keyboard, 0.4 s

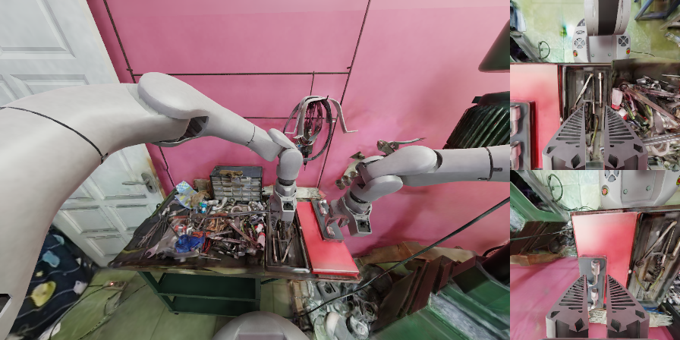R 335 510 412, 8 94 33, -99 5 10, 45. L 105 521 406, 0 100 0, -100 0 4, 45. Base. Camera 649, 0 50 86, 100 0 0

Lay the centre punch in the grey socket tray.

L> d1 r2
